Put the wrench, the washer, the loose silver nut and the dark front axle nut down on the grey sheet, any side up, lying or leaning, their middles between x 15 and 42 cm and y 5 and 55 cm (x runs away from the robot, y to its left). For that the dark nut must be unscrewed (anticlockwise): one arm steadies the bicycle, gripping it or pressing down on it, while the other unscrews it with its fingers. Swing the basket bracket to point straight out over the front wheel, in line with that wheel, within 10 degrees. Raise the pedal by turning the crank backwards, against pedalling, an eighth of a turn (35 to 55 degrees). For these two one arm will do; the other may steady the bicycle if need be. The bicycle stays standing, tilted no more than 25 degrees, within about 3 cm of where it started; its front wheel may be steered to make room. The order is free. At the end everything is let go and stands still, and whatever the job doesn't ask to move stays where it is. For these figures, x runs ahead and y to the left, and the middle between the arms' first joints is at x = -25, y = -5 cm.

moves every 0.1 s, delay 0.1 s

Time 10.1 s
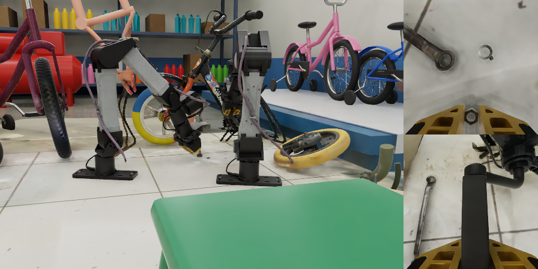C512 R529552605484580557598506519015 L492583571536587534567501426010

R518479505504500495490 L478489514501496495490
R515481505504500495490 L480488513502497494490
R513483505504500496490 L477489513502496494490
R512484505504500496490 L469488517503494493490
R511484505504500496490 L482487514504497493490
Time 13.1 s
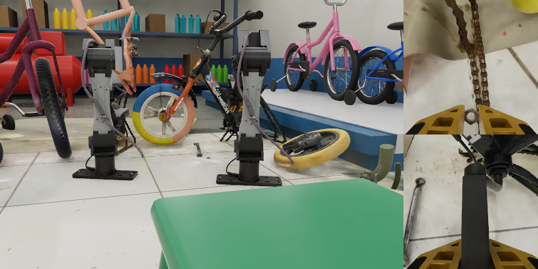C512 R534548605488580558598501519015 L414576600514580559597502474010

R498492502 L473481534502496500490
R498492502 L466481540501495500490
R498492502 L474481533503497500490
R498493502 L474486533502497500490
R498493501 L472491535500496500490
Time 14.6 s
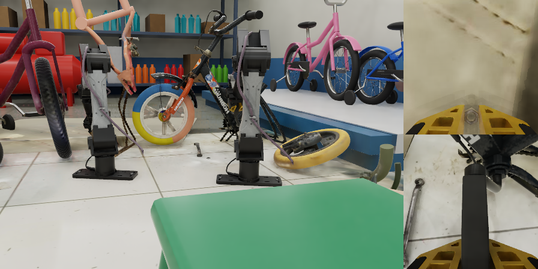C512 R534548606489580559598500519015 L387582628506588547599499488010

R499495501 L483501520502497500490
R499494501 L487500517503497500490
R499495500 L489500516503497501490
R500495501 L491502516503498501490
R500495501 L491503516503498500490
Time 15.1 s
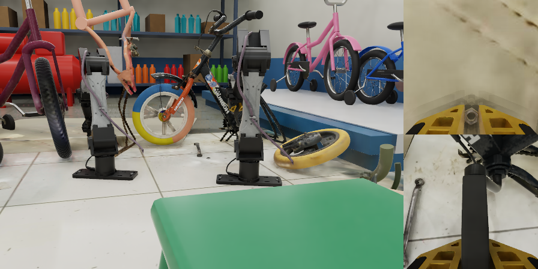C512 R534548606489580559598500519015 L385587630506589545599499489010

R499495500 L492501516504498500490
R499495500 L493501516504498500490
R499495501 L493502515504498500490
R499495501 L494503513503498500490
R499495500 L495503511
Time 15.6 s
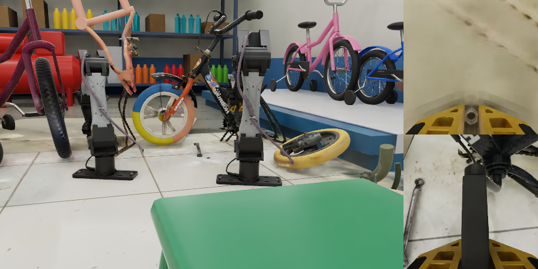C512 R534548606489580559598500519015 L384589632505588547599500490010

R500495501 L496503510
R500495501 L496503509
R499495500 L496503509
R499495501 L496503509501498499517
R499495501 L496503509501498499517
R499495500 L496503509501498499513
R499495500 L496503508
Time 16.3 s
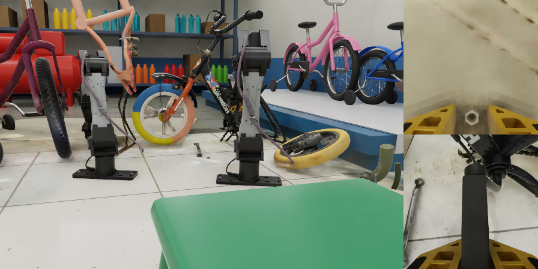C512 R534548606489580559598500519015 L383589633504588548599501490026

R500495501 L497503508
R500495501 L497503507
R499495501 L497503507
R499495500 L497503507
R499495500 L497503506
R499495501 L497503506
R499495500 L497503506
R500495500 L497503506
R500495501 L497503506
R499495500 L497503506
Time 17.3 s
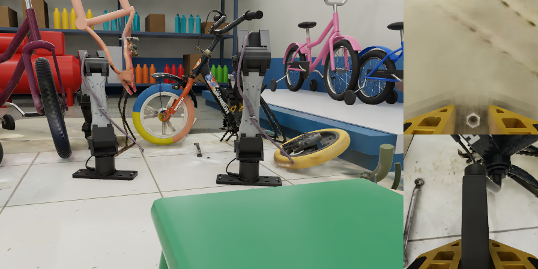C512 R534548606489580559598500519015 L383589633504587548600500491026

R499495500 L498503504
R499495501 L498503503
R499495501 L499503502
R499495500 L499503500
R499495500 L500503500
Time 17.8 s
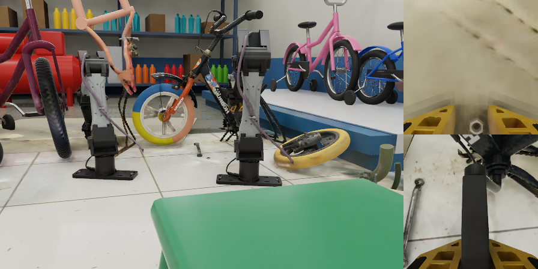C512 R534548606489580559598500519015 L383589635504587549600500491026

R499495500 L500503500
R496499500 L499492497
R493503499 L499481495
R491505499 L501470491500500499508
R488507498 L503459489503499500508
R486509497500500503490 L511454484507498500500
R485509497499500505490 L520451481512497500500
R484510497499500506490 L528455476513497498500
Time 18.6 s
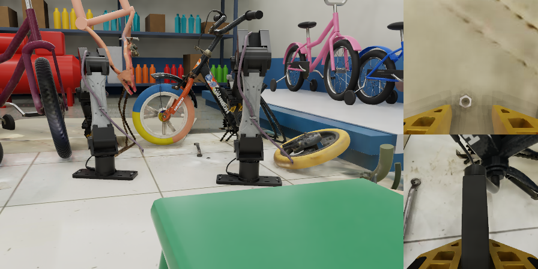C512 R534548606492579560598495518015 L385584629506589546600497493033

R485510497499500506490 L522466483510498498500
R485510497499500506490 L528472483509499497500
R487509497498500506490 L533475480510499496500
R488509497498500506490 L540473474511499495500
R488508498498500506490 L530473483510500496500
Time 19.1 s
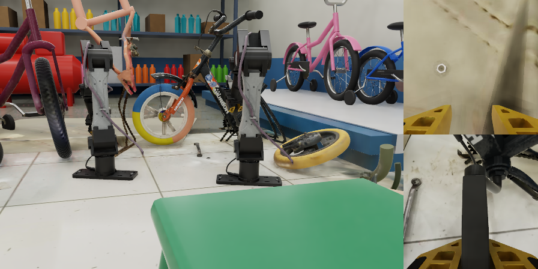C512 R533549606493579561598495518015 L394578620504584554600497497033

R488508498498500506490 L530475483510500496500
R488508498498500506490 L532481479511500496500
R488508498498500506490 L539482472511500495500
R488508498498500506490 L529482480509500496500
R488508498498500506490 L529484481509500496500
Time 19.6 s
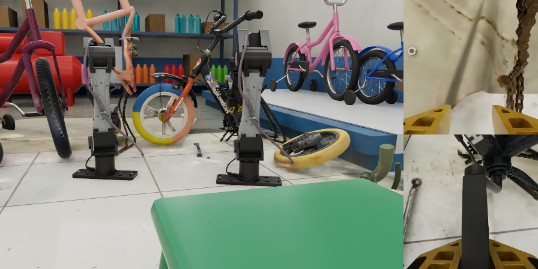C512 R533549605492579561598495518015 L405573611506578562600494498033

R491507498499500506490 L532488479510500496500
R492506498499500505490 L538490472510500495500
R493506498499500505490 L526489480508499496500
R494505498499500504490 L526491483506499496500
R494505499499500504490 L531494483506499496500
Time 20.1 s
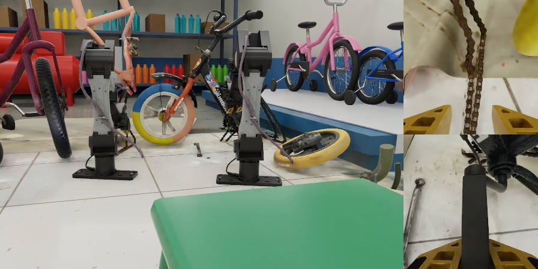C512 R531550605491579561598497518015 L417572603511572569599489496033

R494505499499500504490 L538495478506500495500
R494505499499500504490 L525493484505498496500
R494505498499500504490 L524493489503497496500
R494505499499500504490 L530494490501498497500
R495505499499500504490 L538495487500499496500
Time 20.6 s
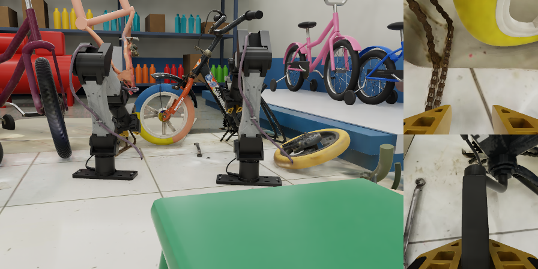C512 R531550605491579561598497518015 L431572598516569570598484493033

R495504499499500503490 L524495489501498497500
R495504499499500503490 L522495491500496497500
R495504499499500504490 L528495490498496498500
R495504499499500504490 L537494490497498497500
R495504499499500503490 L524490497500496498500
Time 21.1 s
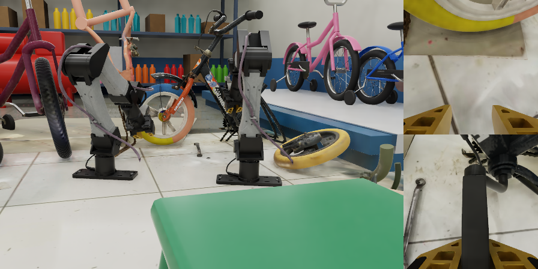C512 R531550605491579561598497518015 L446573593521573565598481490033

R495504499499500503490 L525485503501495498500
R495504499499500504490 L530485502500495498500
R495504499499500504490 L539486501499496498500
R495504499499500504490 L526486503501495498500
R495504499499500503490 L527487505501494498500
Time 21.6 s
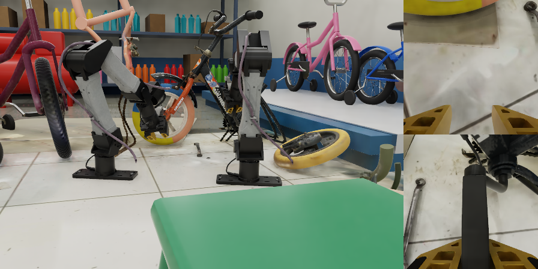C512 R531550605491579561598497518015 L459574591521577560598480492033

R495504499499500503490 L531488506499494498500
R495504499499500503490 L541489506498494498500
R495504499499500503490 L528488506500494497500
R495504499499500503490 L528489509500494496500
R495504499499500503490 L531492512499493497500
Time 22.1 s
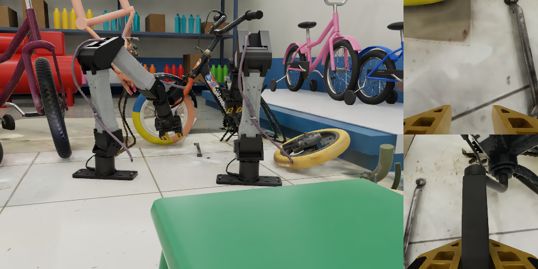C512 R531550605491579561598497518015 L472575591518581555598481497033

R495504499499500503490 L541494514497494497500
R496504499 L529492510499495497500
R498503499 L528494512500495496500
R499502499 L528496513500495497500
L530499514499495497500
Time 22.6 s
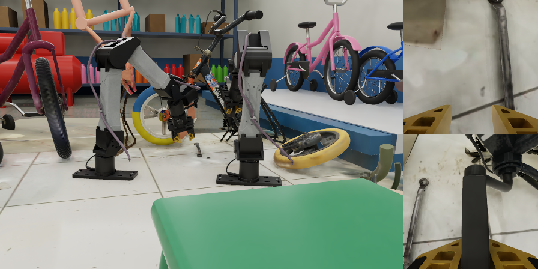C512 R530550605489579560598500518015 L484578596516585551598480503033

L524498511499496498500
L516498511501497497500
L512498511503498497500
L509499509503499498500
L508498509503500498500
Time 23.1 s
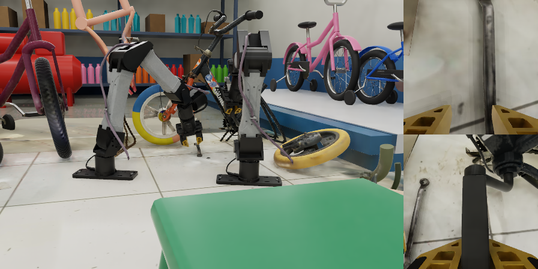C512 R530551605489579560598500518015 L491583599514587548598480508033

L507495510503500498500
L507494510503500498500
L508494509503500498500
L507494509503500497500
L506494508503500498500
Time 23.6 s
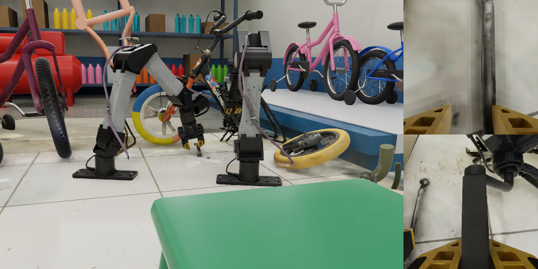C512 R530551605489579560598500518015 L493586601514587548598479508033

L504494506
L503494505
L502494504
L502494504
L501494504
L501494504
L501495503
L501495503
L501494503
L501495503
L501494503
L501495503
L501495503
L501495503
L501495503
L501494503
L501495503
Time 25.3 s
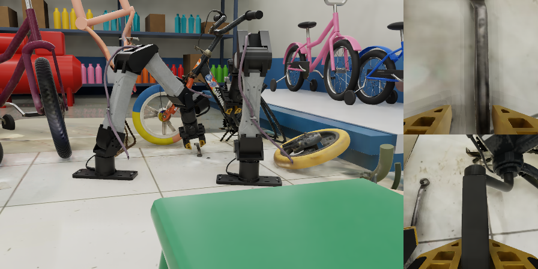C512 R530551605489579560598500518015 L494586602515586549597478508033

L500496502
L500496502
L499497502
L499497502
L499497502
L499497502
L499497501
L499497501
L499497501
L499497501
L499497501
L499497501
L499497501
L500497501
R500500500500500500536 L500497501
R500500500500500500536 L500497501
R501502498499500499525 L500497500
R503510498496499497500 L500497500
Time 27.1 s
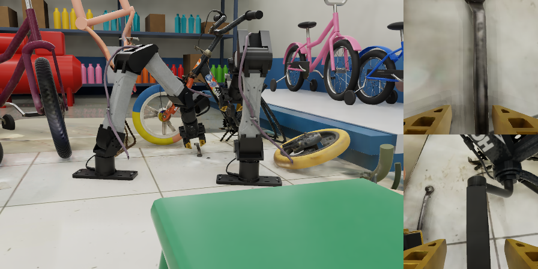C512 R529547606487576564598503517049 L494585603515586549597478508033

R504512499496499496500 L501497500
R504512499496499496500 L501497500
R504512499496499496500 L501497500
R504512499496499496500 L501497500
R506501489496499495500 L504501503
R507490479496498495500 L507505506
R509478473497498495500 L510510508
R503465488503497491494 L508517507
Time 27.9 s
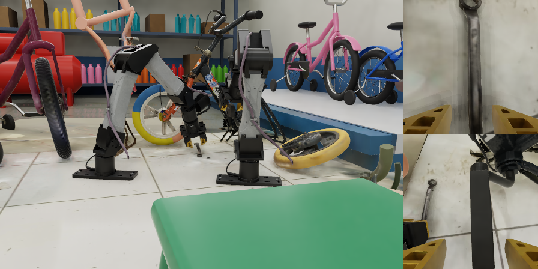C512 R529546600486578561598504517050 L495584604517584551597476507033

R496459503507495486494 L504521506
R496469509506496485500 L502518504
R495475511506496481500 L501513503
R495476515506497478500 L500509501
R497479516506498478500 L500509500
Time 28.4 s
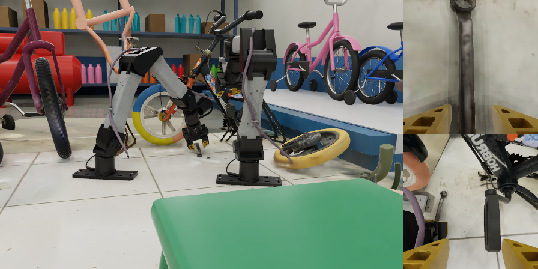C512 R523530600487571569597496523044 L497587607516584551597477507033

R497480518506499477500 L500509499499500501466
R496482520505499475500 L500509499499500501466
R497483520505499477500 L500509499498500501488
R497481521506500476500 L499509499498500501487
R495479521507500475500 L500509499498500501487
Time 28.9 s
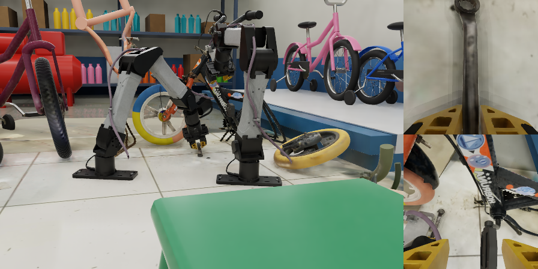C512 R516517605494563577594476526044 L497587607517584551597477507013

R495481521506500476500 L499509499
R495479521506500476500 L499509499
R494477522507501475500 L499509499
R494480521507501476500 L499509499
R492480521507501475500 L499509499
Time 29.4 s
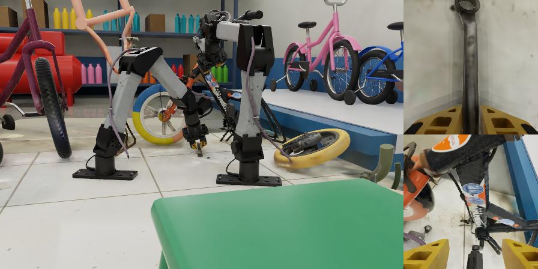C512 R508505611501552585586457526044 L497587607517584551597477507013

R491479521507502474500 L499509498
R491481520506502475500 L499509498
R491481520506502474500 L498509497
R490479521507502474500 L498509497
R490481520506503475500 L498509497
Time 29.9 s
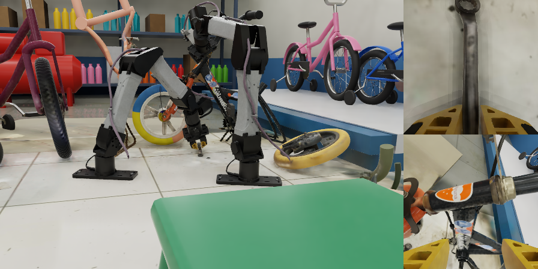C512 R501493616506539592576439521044 L498587607517584551597476507013

R489483522505503474500 L498509497
R488483526505503473500 L498508497
R491489524504504476500 L498509497
R499504532500504480500 L498508497
R506515538497505484500 L498508497
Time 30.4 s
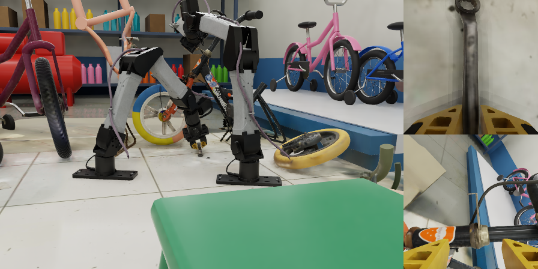C512 R493481623509524597564424513044 L498587607517584551597476507013

R507518536496505487500 L498509497
R508519527496504489500 L498508497
R505515517496503490500 L498508497
R504511512497502491500 L498509497
R505512511497503492500 L498508497
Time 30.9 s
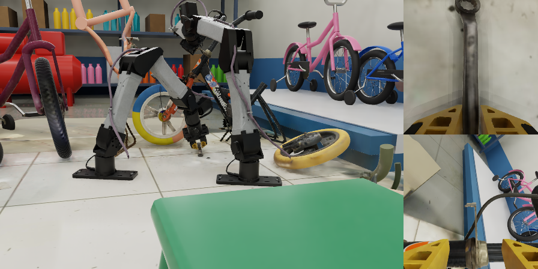C512 R494482630512523596560421512044 L498587607517584551597476507013

R506516520496503492500 L498509497
R507518527496503492500 L498508497
R508520531496503492500 L498508497
R506522526495503491500 L498509497
R504520523495502491500 L498508497
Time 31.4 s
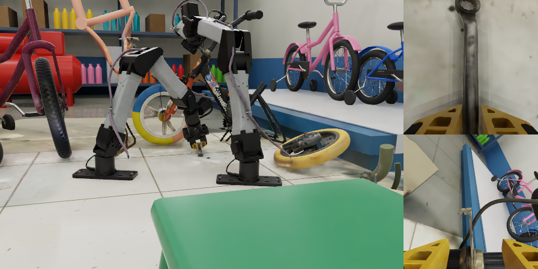C512 R495482634513523597560421511044 L498587607517584551597476507013

R504517521496502492500 L498508497
R506517521496502492500 L498509497
R507519522496503492500 L498508497
R506520522496503492500 L498508497
R505520522496503492500 L498509497
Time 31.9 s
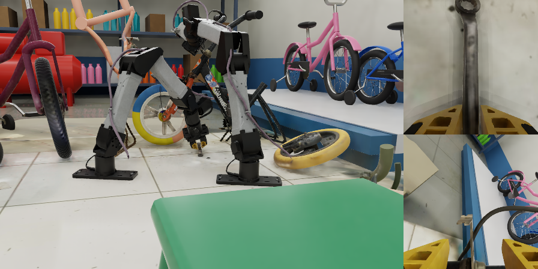C512 R495483638512523597560421511044 L498587607517584551597476507013

R505519521496503492500 L498509497
R505517518496503492500 L498508497
R506517515496503492500 L498508497
R506517513496502492500 L498509497
R506517513495503492500 L498509497
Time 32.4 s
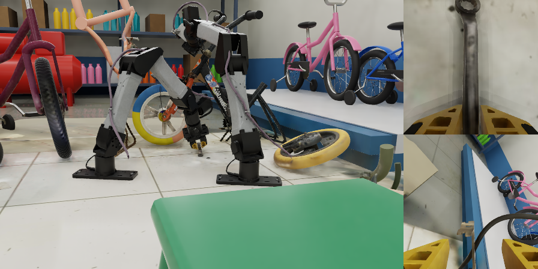C512 R495484640512523597560421511044 L498587607517584551597476507013

R506518512495503492500 L498508497
R506518512495503492500 L498508497
R505520512495503492500 L498509497
R505520512495503492500 L498508497
R506520512495503492500 L498509497
R506520512495503492500 L498508497
R506520512495503492500 L498508497
R506520512495503491500 L498509497
R506520512495503491500 L498509497
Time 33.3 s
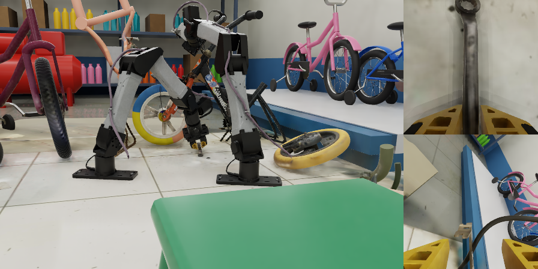C512 R495483641512522597560421511044 L498587607517584551597476507013

R504518511495503493500 L498508497
R503517509496502494500 L498508497
R503515509496502494500 L498509497
R504514508496502494500 L498508497
R504514508496502494500 L498508497
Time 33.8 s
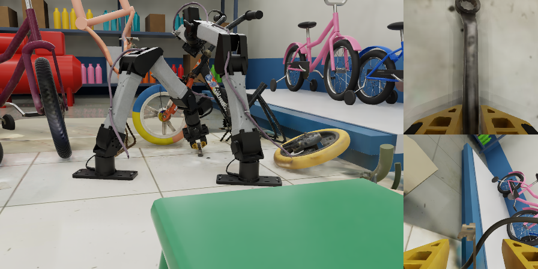C512 R496484642512523597558419512044 L498587607517584551597476507013

R504514508497502495500 L498509497
R504514508496503495500 L498508497
R503514508496503495500 L498508497
R503514508496502495500 L498508497
R503514507497502495500 L498508497
R503513507497502495500 L498508497
R504514507496502495500 L498508497
R503515507496502495500 L498508497
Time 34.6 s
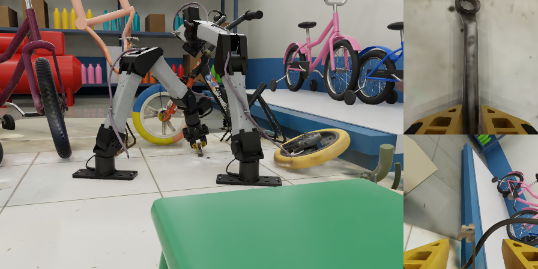C512 R496484642512523597558419512044 L498587607517584551597476507013

R504514507496502495500 L498508497
R505512508496503495460 L494495491
R506511508496503495460 L490482484499501502490
R507509509497502495480 L488476482
R507509509498503495500 L481475476501502502490
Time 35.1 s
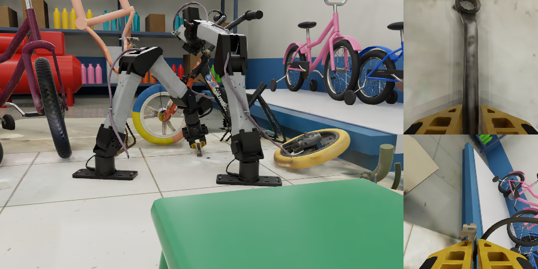C512 R496485642512524596558419513002 L496587606515586550597479508013

R507508509498503495500 L475478473503503502490
R507509509498503495500 L468479469504503503490
R507509509498503495498 L478481478504503502490
R507509509498502495498 L476483480504503501490
R507509509498502495498 L471486479504503501490
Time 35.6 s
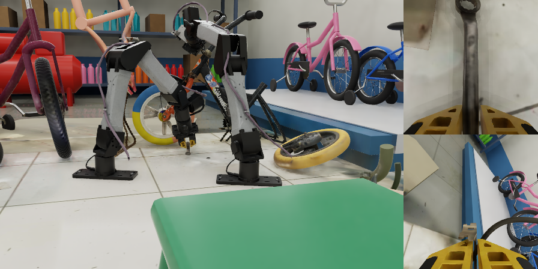C512 R496485642512524596558419513002 L486584597511587548598484507013

R507509509497503495498 L463486475504502501490
R507509509498503495498 L476485484505502500490
R508508509498503495498 L472486489504500499490
R508509508498503495498 L466490489503499499490
R507509508498503495498 L457491487503498499490
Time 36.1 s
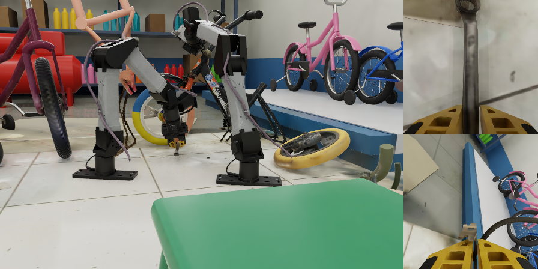C512 R496485642512524596558419513002 L474582589509587549599487505013

R507509508498503495498 L471490490503499498490
R506508507500499495498 L472492491502499497490
R505507505502496496498 L468496490501498496490
R506508503503494496498 L459497489500496496490
R507508500501495496499 L473496491501499496490
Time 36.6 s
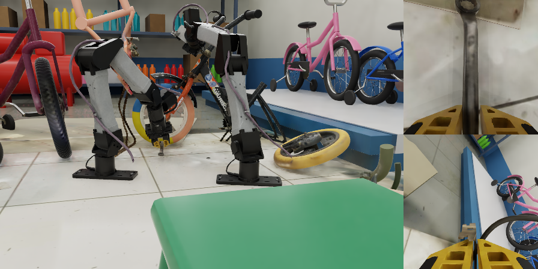C512 R495485643509520597557419511002 L458581587506586550598486512013

R506508500501495496499 L475496492501499495490
R507507500502494496499 L470498493501498494490
R506507499503492497499 L462498494502496493490
R507508500502495496499 L476497494502499494490
R507508500502495496499 L479495498503501494490
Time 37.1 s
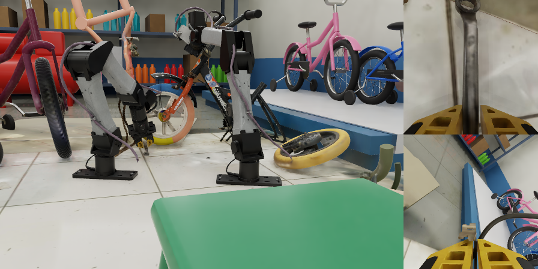C512 R494484642499514599557419512002 L443581586504586551596482522013

R507507500503494497499 L476493503505500494490
R506507499503492497499 L467492505506498494490
R507508501502495496499 L481493502505501495490
R507507500502495497499 L484491505505503496490
R507507499503494497499 L482489510506504495490
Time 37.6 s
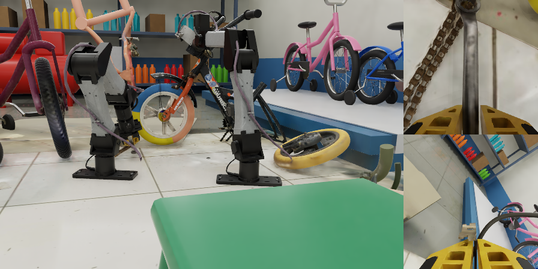C512 R494484640488507599557419512002 L429580589503584554593477530013

R507507498504493497499 L474485515507502496490
R507507500502495497499 L485487513506503497490
R507507500502495497499 L488483519506504497490
R507507499504494497499 L483479525506504498490
R507507497505493497499 L475477531507502498490
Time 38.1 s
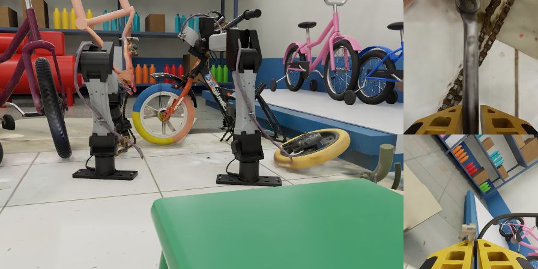C512 R494483639477500597557419513002 L418579593503583556591474533013

R506507499503496497499 L485480523507503499490
R506507499503496497499 L487483523505504498490
R507507499504495497499 L483484527504503498490
R506507498505493497499 L476484533503501499490
R506507499503496497499 L485485523503502499490
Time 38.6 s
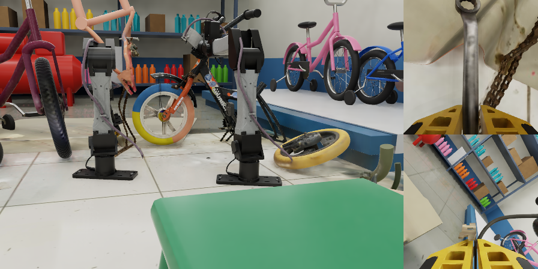C512 R494483638467492594557419513002 L407576602501582557590474536013

R506507499503496497499 L486487523503503499490
R506506498504495498499 L482490526502502498490
R507506497505493498499 L475491532502501499490
R506506498503496497499 L484490523502502499490
R505506500501499497499 L485491523503502499490
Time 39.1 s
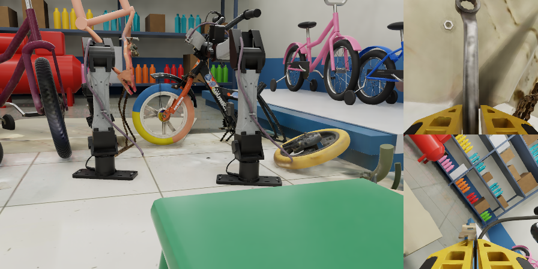C512 R494483636457485589557419514002 L396577612500584554588475539013

R506506501 L482493527503502499490
R506506502500502497499 L476495532502501499490
R506506501500502497499 L484494523
R506506502500502497499 L484494523502502499490
R506506502500502497499 L481494526503502500490
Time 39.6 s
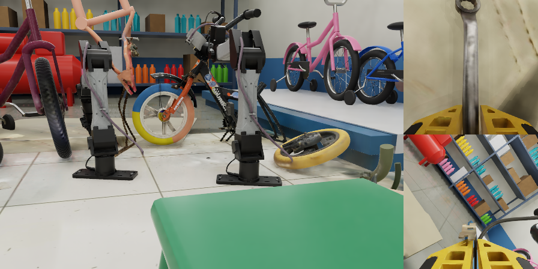C512 R494483636456485588556419514002 L386579621499586551588476542013

R506506502500502497499 L474496532503501500490
R506506502500502497499 L484495523
R506506502500502497499 L487497521503502500490
R506506502500502497499 L489498521503502500490
R506506502500502497499 L486500522503501500490
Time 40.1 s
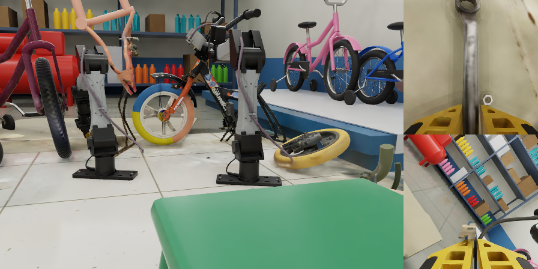C512 R494483636455484588556419514002 L377582629497586550587477543013

R506506502500502497499 L488500518
R506506502500502497499 L493495513
R506506502500503497499 L498495510503502500490
R506506502499503497499 L501496509503502500490
R506506502499503498499 L502499508503502500490
